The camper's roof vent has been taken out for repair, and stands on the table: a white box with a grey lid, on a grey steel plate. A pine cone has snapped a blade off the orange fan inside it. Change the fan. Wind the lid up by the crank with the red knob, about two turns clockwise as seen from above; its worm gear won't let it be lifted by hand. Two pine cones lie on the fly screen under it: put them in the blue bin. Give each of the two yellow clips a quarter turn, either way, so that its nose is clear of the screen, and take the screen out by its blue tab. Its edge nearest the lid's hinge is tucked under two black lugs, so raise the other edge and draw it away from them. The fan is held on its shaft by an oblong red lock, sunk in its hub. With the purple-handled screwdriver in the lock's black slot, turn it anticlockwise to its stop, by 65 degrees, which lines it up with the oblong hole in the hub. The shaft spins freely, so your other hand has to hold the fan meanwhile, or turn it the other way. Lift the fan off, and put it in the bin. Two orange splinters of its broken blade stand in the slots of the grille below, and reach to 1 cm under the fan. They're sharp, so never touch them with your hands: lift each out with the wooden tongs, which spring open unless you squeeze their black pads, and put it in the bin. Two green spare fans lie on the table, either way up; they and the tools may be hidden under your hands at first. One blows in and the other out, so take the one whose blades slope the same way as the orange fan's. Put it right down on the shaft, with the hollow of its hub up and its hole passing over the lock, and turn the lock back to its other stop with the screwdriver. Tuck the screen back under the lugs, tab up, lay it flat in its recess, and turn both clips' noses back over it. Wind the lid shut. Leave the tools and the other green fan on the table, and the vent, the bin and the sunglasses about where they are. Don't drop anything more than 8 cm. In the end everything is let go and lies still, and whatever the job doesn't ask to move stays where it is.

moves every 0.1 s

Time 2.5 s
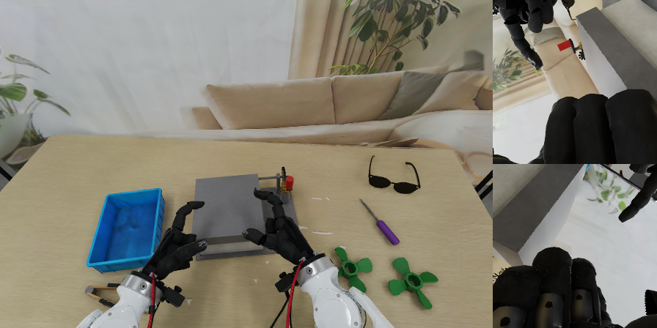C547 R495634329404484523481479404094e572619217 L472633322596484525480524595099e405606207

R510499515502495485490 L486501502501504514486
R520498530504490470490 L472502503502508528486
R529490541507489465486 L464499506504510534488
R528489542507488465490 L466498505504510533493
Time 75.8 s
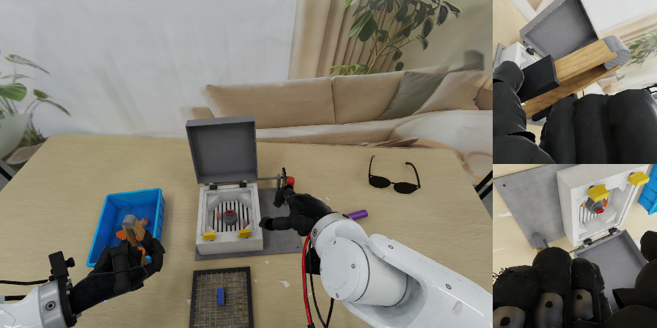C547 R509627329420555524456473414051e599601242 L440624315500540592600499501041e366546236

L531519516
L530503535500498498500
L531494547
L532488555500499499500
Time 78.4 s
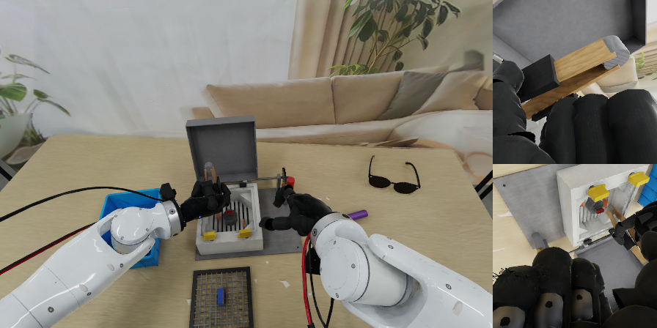C547 R509627329420555524456473414051e599601242 L469644365499543590600496503041e396601255

L498522498e500496508
L498517499
L498516500
L499509500499500500474
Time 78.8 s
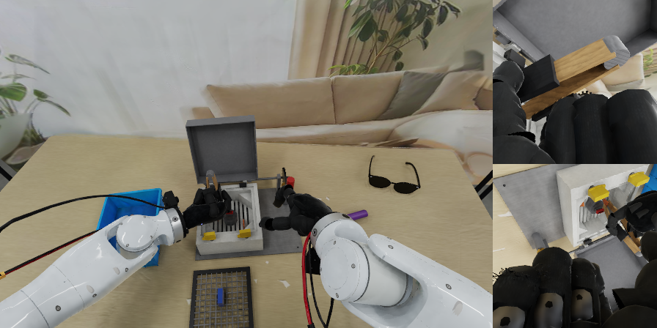C547 R509627329420555524456473414051e599601242 L468651364499544590600496503036e396600257

L499504500499500500474
L499501500500500500486
L498501500500500500486
L498501500500500500486
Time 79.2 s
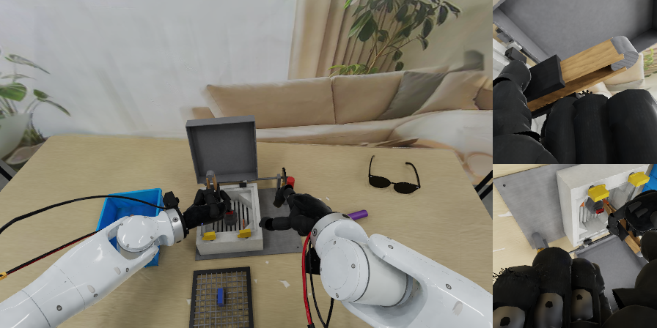C547 R509627329420555524456473414051e599601242 L468651364500544590600496503032e396600257

L498494500
L499487500
L499476500e486488502
L499470500e484485502
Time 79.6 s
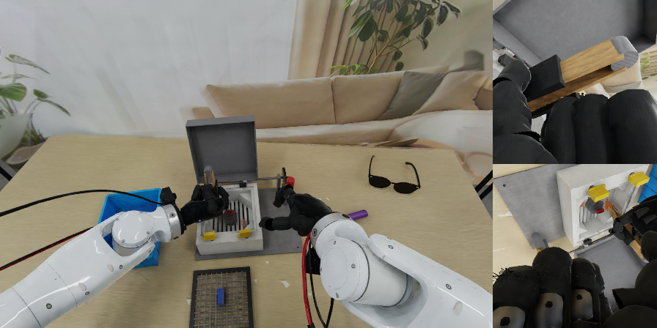C547 R509627329420555524456473414051e599601242 L468645364499545589600496503032e393598257

L502463500
L503460499
L501473500
L501489501
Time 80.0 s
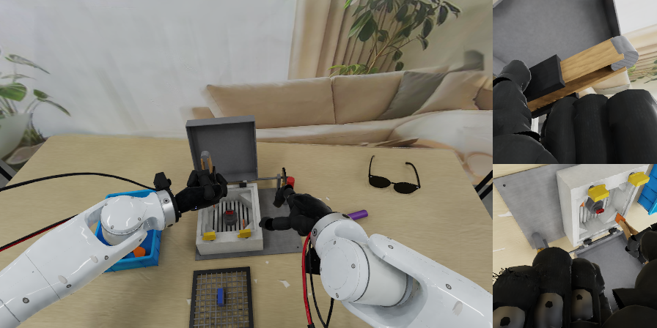C547 R509627329420555524456473414051e599601242 L468633365499544590600496503032e389594257

hold
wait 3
L490487500501498501490
L479474501502497501490
L459475502504494500490
